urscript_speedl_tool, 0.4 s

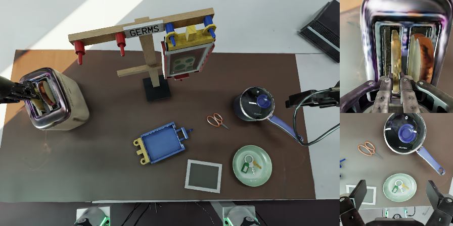R 390 393 84, 5 100 1, 100 -5 -1, 88. L -522 555 143, -1 100 0, 88 1 47, 12. Camera 763, 2 99 15, 100 -2 0

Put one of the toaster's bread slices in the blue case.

speedl(in_tool([0.000, 0.000, 0.000, 0.00, 0.00, 0.00]), a=5) # right
rq_move(0) # right
speedl(in_tool([0.004, 0.000, -0.062, 0.00, 0.00, 0.00]), a=5) # left
rq_move(255) # left
